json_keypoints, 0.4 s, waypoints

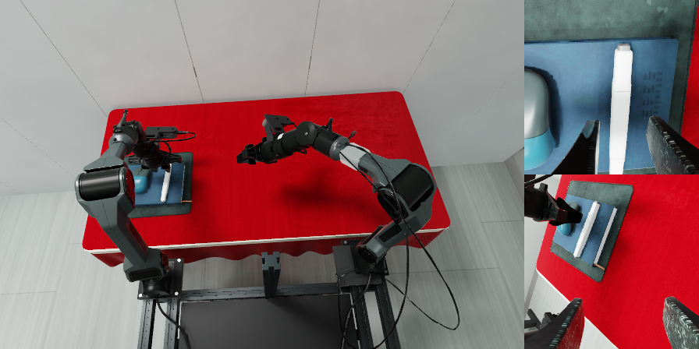R 273 18 221, 22 70 -68, 34 -71 -62, 59. L 343 313 89, 7 -1 -100, -11 -99 0, 36. Camera -185 8 992, 46 -3 -89, -10 -100 -2
{"right": {"points": [247.1, -66.4, 302.1, 260.1, 45.6, 245.3, 286.6, -10.0, 196.2]}, "left": {"points": [335.0, 314.3, 208.4, 340.1, 285.4, 88.7, 346.1, 341.5, 88.7]}}

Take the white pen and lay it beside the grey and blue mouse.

{"right": {"points": [247.0, -66.4, 302.1, 259.9, 45.9, 245.5, 286.8, -10.3, 196.0]}, "left": {"points": [319.8, 320.1, 238.3, 335.5, 290.2, 119.7, 341.0, 346.3, 119.7]}}
